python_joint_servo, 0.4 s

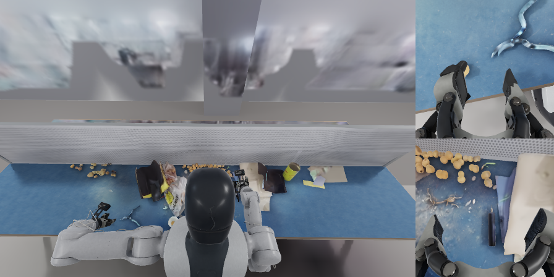R joints -90 -80 92 -127 -76 -3 63, 453 -231 205, 81 14 -57, 16 -99 -2, 121. L joints 58 9 1 -71 16 -34 17, 201 671 98, 48 -11 -87, -24 -97 0, 48. Camera -107 -5 1295, 67 0 -75, 1 -100 0
right.servo_j([-1.564, -1.394, 1.599, -2.222, -1.335, -0.046, 1.106])
right.gripper.move(0.121)
left.servo_j([1.011, 0.161, 0.019, -1.237, 0.282, -0.599, 0.292])
left.gripper.move(0.048)

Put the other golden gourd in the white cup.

left.servo_j([1.024, 0.046, 0.044, -1.032, 0.226, -0.661, 0.318])
left.gripper.move(0.049)
